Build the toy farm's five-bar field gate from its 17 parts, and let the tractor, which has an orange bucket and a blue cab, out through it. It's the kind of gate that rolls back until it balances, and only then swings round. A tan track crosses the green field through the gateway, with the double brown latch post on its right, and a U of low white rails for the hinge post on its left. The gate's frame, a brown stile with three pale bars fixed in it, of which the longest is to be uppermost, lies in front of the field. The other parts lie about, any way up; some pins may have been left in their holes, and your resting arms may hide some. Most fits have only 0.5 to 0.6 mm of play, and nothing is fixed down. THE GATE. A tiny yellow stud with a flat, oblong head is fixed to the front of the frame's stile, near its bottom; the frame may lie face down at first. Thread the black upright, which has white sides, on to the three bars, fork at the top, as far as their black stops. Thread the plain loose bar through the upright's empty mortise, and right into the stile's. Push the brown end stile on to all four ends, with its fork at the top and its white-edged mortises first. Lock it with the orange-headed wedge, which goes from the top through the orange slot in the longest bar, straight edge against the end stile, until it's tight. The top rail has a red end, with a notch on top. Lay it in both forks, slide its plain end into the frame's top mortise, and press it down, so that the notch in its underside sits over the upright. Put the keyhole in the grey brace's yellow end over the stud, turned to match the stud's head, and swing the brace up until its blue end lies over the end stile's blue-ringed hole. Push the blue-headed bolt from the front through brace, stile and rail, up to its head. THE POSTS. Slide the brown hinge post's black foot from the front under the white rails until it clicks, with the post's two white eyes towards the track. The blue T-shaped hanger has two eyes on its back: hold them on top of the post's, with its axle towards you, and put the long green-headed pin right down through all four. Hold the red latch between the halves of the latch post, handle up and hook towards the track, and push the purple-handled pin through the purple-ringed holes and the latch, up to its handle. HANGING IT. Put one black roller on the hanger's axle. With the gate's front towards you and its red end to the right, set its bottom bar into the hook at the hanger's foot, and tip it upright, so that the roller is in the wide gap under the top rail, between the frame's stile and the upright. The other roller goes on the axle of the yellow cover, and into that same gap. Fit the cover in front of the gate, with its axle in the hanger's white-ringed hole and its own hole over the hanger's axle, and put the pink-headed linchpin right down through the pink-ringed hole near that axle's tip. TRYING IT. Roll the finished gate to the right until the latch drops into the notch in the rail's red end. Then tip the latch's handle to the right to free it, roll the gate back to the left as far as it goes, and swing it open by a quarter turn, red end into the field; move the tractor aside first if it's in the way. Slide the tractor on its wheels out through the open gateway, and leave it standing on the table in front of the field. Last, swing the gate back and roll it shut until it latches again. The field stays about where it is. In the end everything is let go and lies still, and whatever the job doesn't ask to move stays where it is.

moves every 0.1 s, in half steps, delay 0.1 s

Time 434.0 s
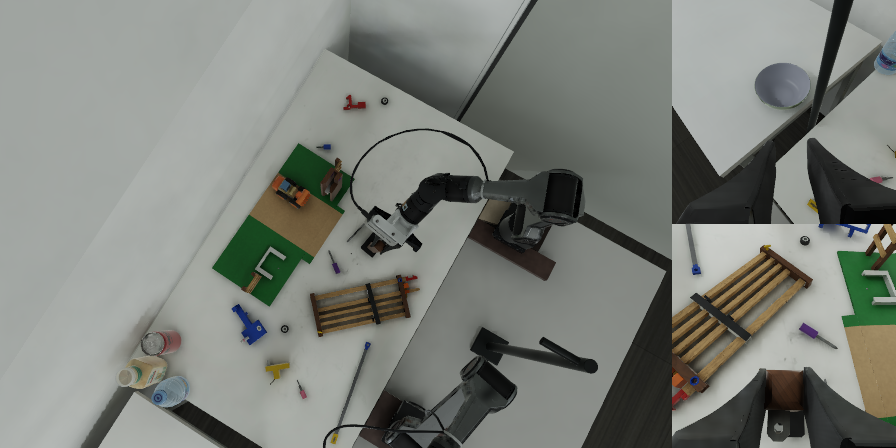C581 R525834286448572454424486563022 L493800154428565476468500595020

R516526472478498483490
R516526472478498483490
R515520475480498486490
R513510478485498490490
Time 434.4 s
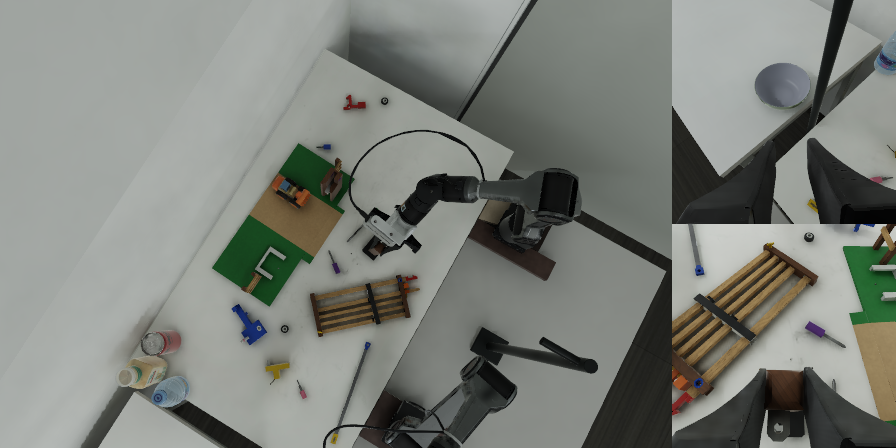C581 R526837285451572451424492564022 L493800154428565476468500595020

R508502486491498496490
R507500491
R504500495
hold
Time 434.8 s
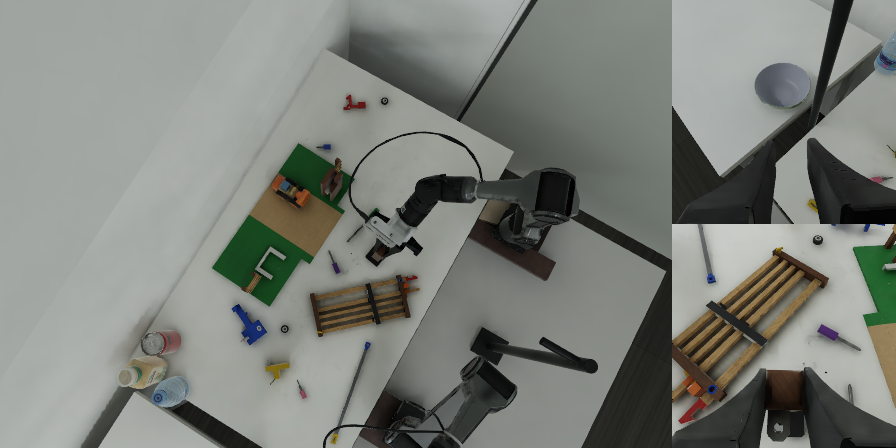C581 R527838283453571447424497564022 L493800154428565476468500595020

hold
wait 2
R500500500500500500520
R500500500500500500520
R500500500500500500515
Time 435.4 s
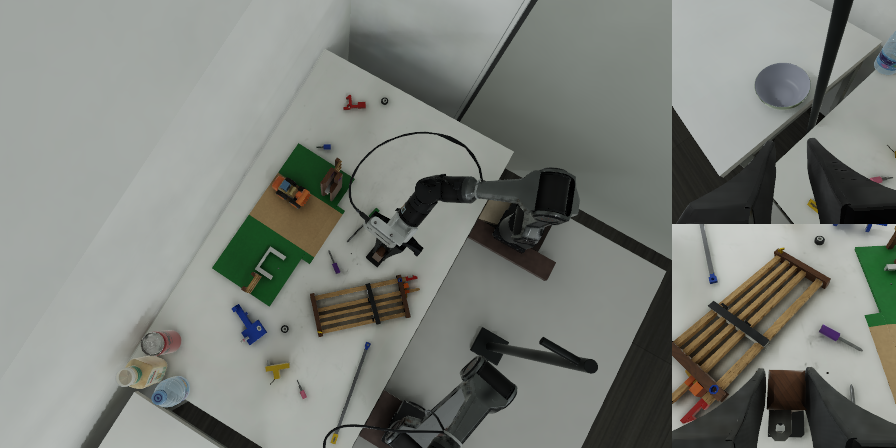C581 R527838283453571447423497564024 L493800154428565476468500595020

hold
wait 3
R506490506
R512480509498500497500
R515470514
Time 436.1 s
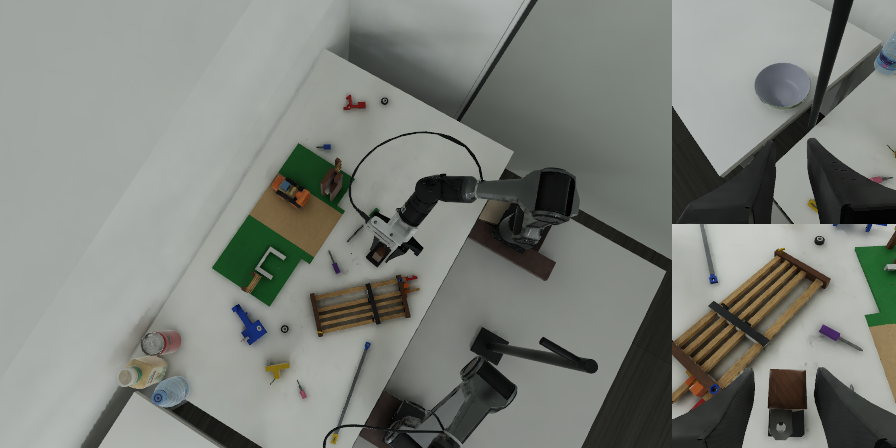C581 R528837283453570447423498564040 L493800154428565476468500595020

R516464516
R514440515502496503500
R515422514504496507500
R527424495514484504500
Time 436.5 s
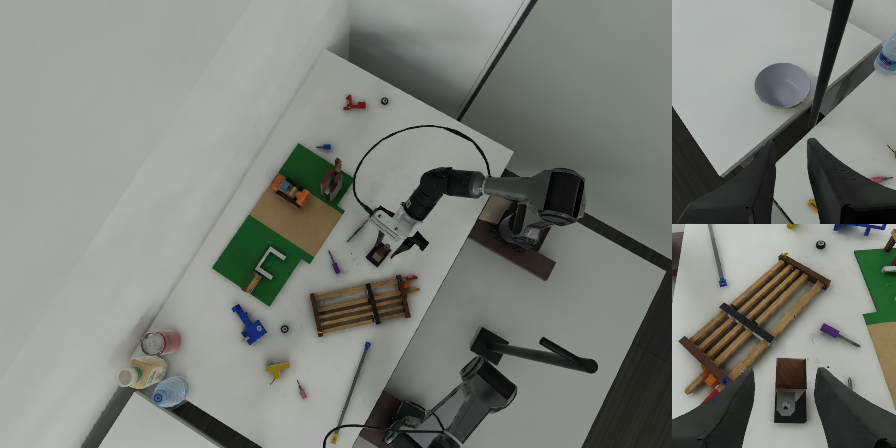C581 R530831285454570445423499563040 L493800154428565476468500595020

R539436479522474498500
R543470475530468492506
R546496475535466489506
R540514486538470489500
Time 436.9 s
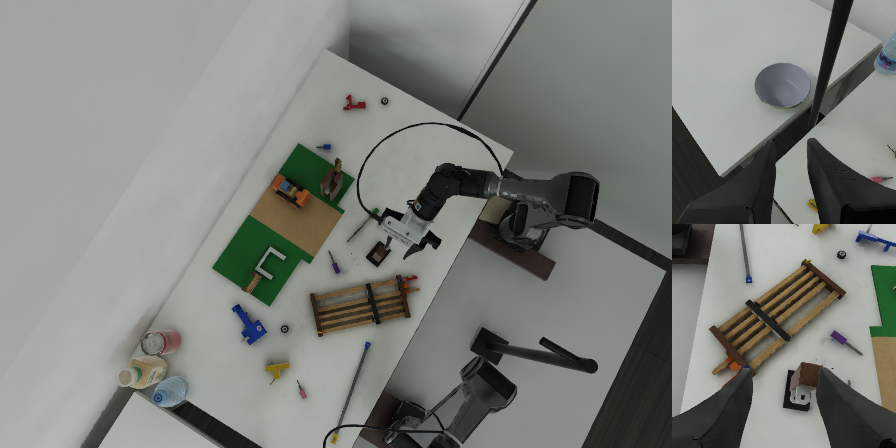C581 R537822283464577447414494551044 L493800154428565476468500595020

R535522493541472490500
R528526500542472492500
R524528505543472494500
R519530509542472496500
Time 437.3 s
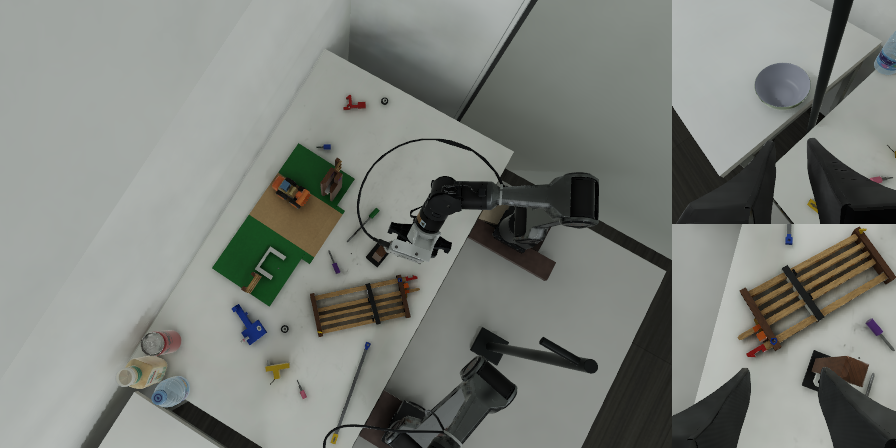C581 R544825280480589458406493532045 L493800154428565476468500595020

R515530514542474496500
R510528517546474499500
R505528520547474500500
R498526524546472503500
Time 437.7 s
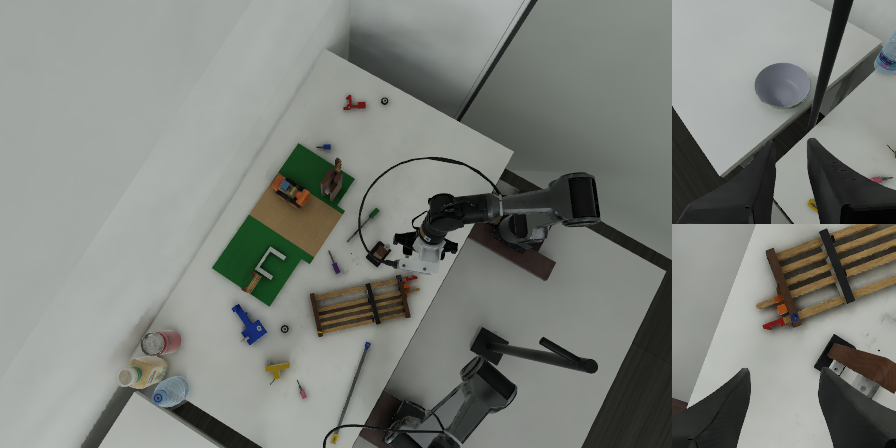C581 R549829281489596475401493514045 L493800154428565476468500595020

R492522526547472505500
R487518526546470508500
R483514526547470509500
R479510527548470511500
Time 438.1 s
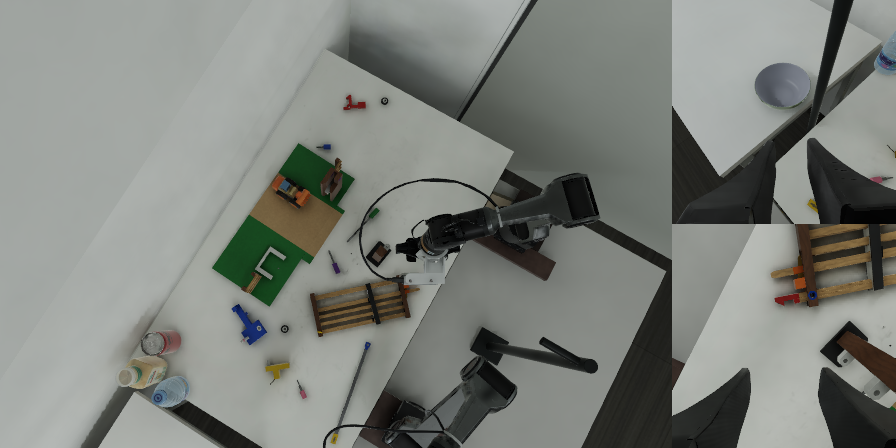C581 R551832283493600495400493497045 L493800154428565476468500595020

R474508527548470514500
R468504524549468516500
R462500522548466518500
R458496520547466521500
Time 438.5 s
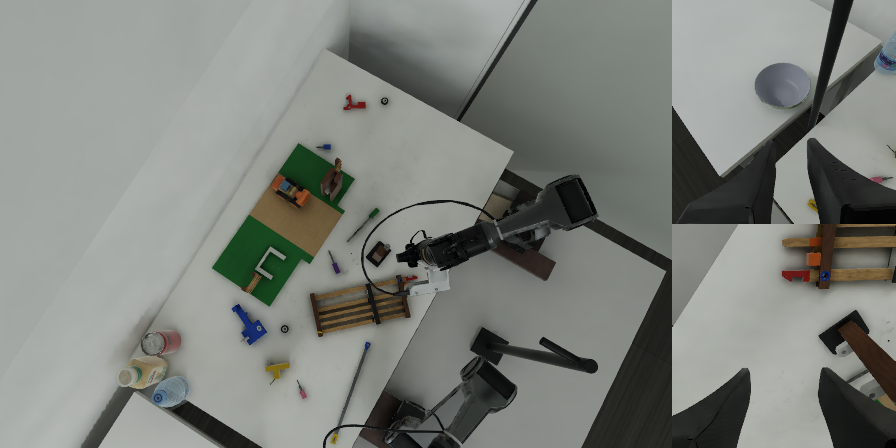C581 R551834285489598515403493479045 L493800154428565476468500595020

R455492517548466523500
R452488510547464525500
R450486506547462525500
R448484503548462527500
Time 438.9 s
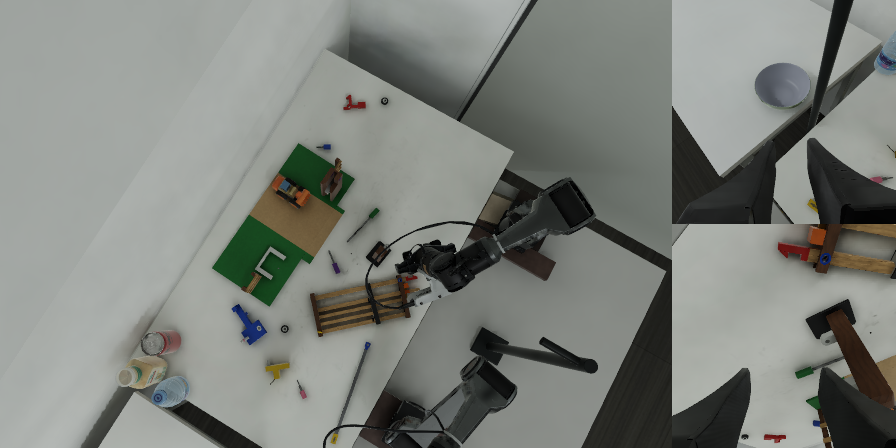C581 R547833285478593531408491462045 L493800154428565476468500595020

R447482496547462528500
R446480490546460531500
R444478484544460532500
R445480477545460534500
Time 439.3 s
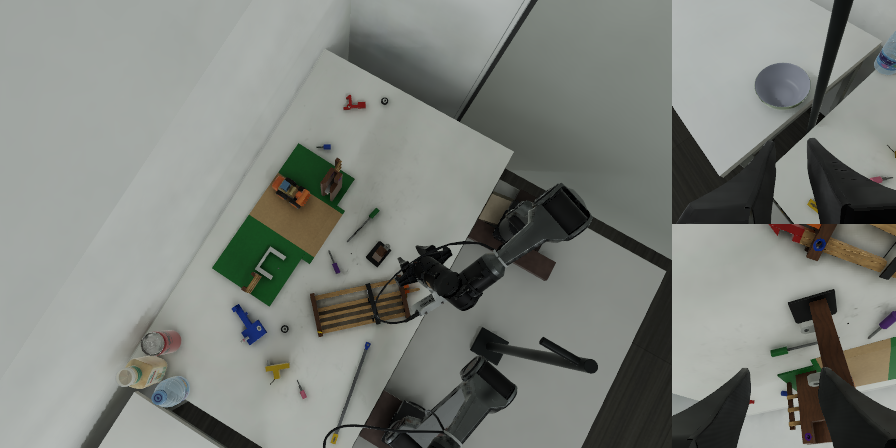C581 R543832282464583543417492445045 L493800154428565476468500595020

R445482470545458536500
R448492468545458536500
R451502468545460536500
R453510488540470532500
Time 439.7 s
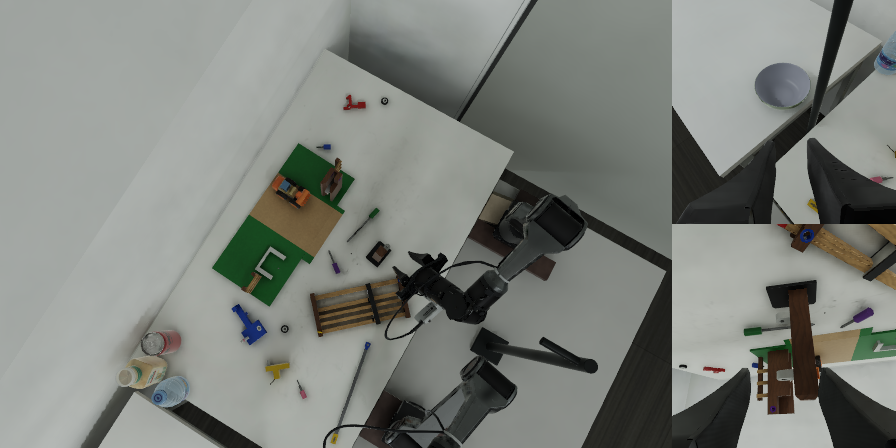C581 R539833278447569550428494431045 L493800154428565476468500595020

R457508506532478527500
R462502518528486523500
R465498519526488520500
R468490512522488517500
